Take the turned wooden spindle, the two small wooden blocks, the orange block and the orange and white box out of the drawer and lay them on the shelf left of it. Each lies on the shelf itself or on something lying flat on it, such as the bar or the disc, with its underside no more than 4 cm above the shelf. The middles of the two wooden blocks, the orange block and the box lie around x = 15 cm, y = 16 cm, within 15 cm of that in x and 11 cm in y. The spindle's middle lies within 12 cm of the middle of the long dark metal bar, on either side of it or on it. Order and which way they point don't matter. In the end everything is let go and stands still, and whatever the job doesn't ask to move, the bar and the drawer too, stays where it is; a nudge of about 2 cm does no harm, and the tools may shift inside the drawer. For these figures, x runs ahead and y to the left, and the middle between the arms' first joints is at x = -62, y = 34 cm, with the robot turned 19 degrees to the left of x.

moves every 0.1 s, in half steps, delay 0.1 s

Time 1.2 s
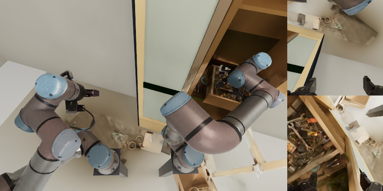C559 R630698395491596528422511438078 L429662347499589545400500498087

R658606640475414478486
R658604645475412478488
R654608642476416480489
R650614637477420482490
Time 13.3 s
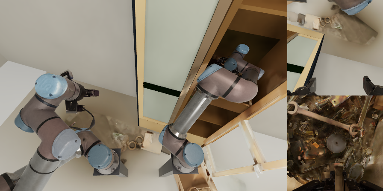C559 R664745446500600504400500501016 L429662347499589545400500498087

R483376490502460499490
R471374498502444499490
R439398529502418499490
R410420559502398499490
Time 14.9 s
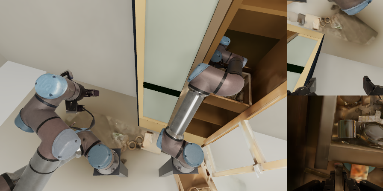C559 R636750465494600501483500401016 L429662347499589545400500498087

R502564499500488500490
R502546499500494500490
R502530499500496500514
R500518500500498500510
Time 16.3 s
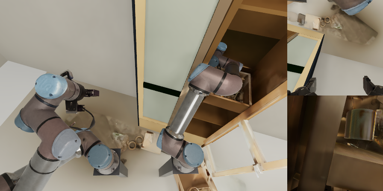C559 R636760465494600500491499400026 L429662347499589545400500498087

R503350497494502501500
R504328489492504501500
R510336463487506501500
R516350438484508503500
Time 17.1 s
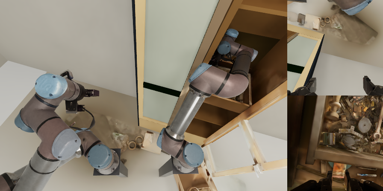C559 R639731454492599489485488402026 L429662347499589545400500498087

R544486302466516506500
R541492305466516506500
R524512332469514505500
R509532356472512506500
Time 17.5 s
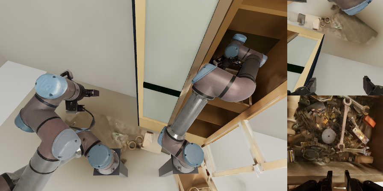C559 R645729430488596476479473406026 L429662347499589545400500498087

R493544394477510503500
R485550426482508504500
R482544453487506501500
R485534472492504501500
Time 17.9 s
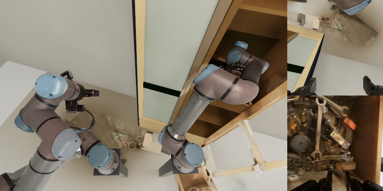C559 R645734416484593466476463410026 L429662347499589545400500498087

R489522485
R494512492
R496506495
hold
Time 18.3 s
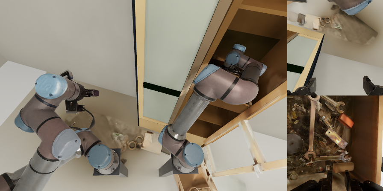C559 R643737413483592464475461411026 L429662347499589545400500498087

hold
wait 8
R498516495
R495532489
R492552482
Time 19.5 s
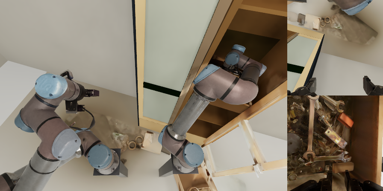C559 R643738413483592464475461412026 L429662347499589545400500498087

R489568474
R491566474
R491562475
R491548474
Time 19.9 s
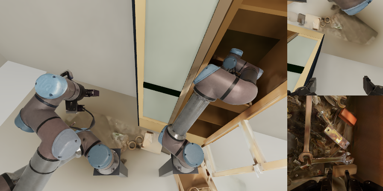C559 R642745411484592464475461411026 L429662347499589545400500498087

R491534474
R490522472
R492512473
R495508478
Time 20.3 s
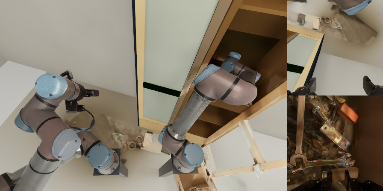C559 R641749408484592464475461411026 L429662347499589545400500498087

R497504484
R498504490
R499502494
R498502496
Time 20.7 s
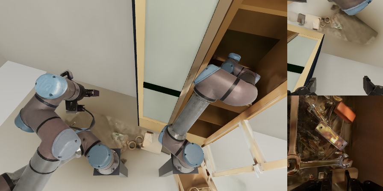C559 R640750406484592464475461411026 L429662347499589545400500498087

R498502496
R498502496
hold
R498492496
R498482496
R499470494499504498500
R501460488497508499500
R507456482497522497500
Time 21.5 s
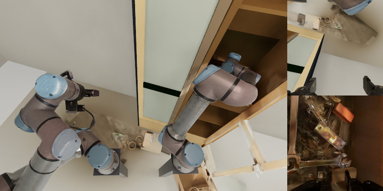C559 R640748406484592465474462411026 L429662347499589545400500498087

R511456475496536495500
R519466470494558492500
R527476466491576489500
R533494470491578489500
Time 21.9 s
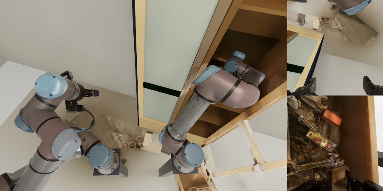C559 R642743404482592466461462416026 L429662347499589545400500498087

R536508473490576491500
R536518487491556495500
R534522498494538496500
R525504511494530496500
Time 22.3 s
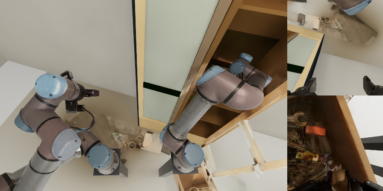C559 R646742401476592470437461433026 L429662347499589545400500498087

R520480522496528495500
R510468522489556485500
R504464518483582477500
R498470514477610468508
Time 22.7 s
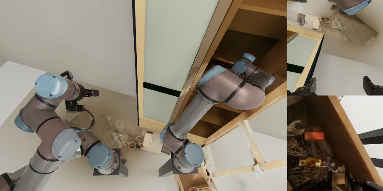C559 R648741402474592471426462445026 L429662347499589545400500498087

R496474511474628461508
R497478508473640457511
R496482506471648458511
R495488504470652463506
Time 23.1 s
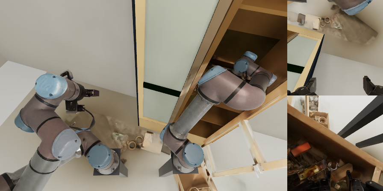C559 R648738404474593474405471492033 L429662347499589545400500498087

R496490502471656465500
R496494502474650470500
R498494501475646474500
R498496501480620480500
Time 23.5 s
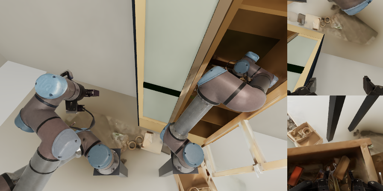C559 R648736404474594479416489554037 L429662347499589545400500498087

R498498501485596485500
R500498500492564491500
R501500502495538493500
R501500502497520497500
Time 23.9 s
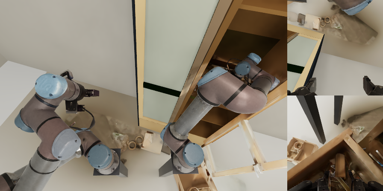C559 R647736404473595484446499584037 L429662347499589545400500498087

R501500502499510498500
hold
hold
hold
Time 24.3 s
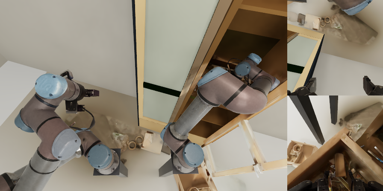C559 R648736404473595485452500587037 L429662347499589545400500498087

hold
hold
R496516502504498500500
R495534504509498500500
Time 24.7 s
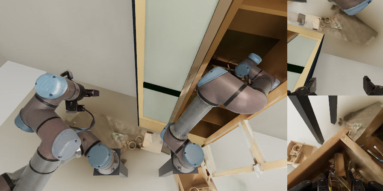C559 R648736404473595486452500588037 L429662347499589545400500498087

R493552505515496500500
R492564506519496498500
R491564504515498500500
R490558502513498499500
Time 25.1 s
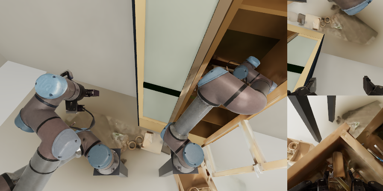C559 R647741404473596490451495587037 L429662347499589545400500498087

R489548500506498499500
R491540500
R493528499
R495520498
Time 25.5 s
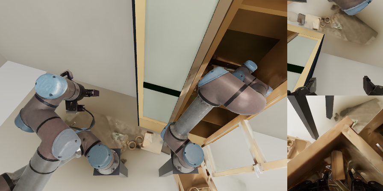C559 R646747405474596494451492587037 L429662347499589545400500498087

R496512500501500502463
R497508499501500502463
R498506501501500502463
R500504500
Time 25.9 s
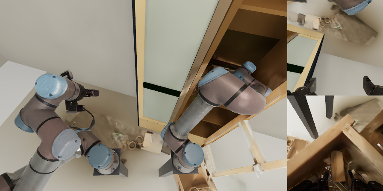C559 R645749405473596494451491587032 L429662347499589545400500498087

R500504500500500500474
R499504498500500500474
R499504498500500500474
hold
hold
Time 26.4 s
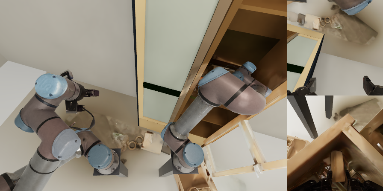C559 R645749405473596495451491587026 L429662347499589545400500498087

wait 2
R504486500
R510470502
R516432502
R522396501502500499490
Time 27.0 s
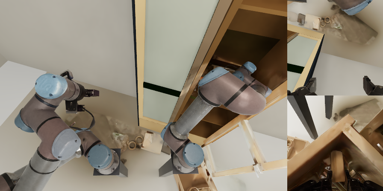C559 R646748405473596495451491587026 L429662347499589545400500498087

R521370502504498498490
R519356503505496498490
R495372519502490499490
R475392537500486500490
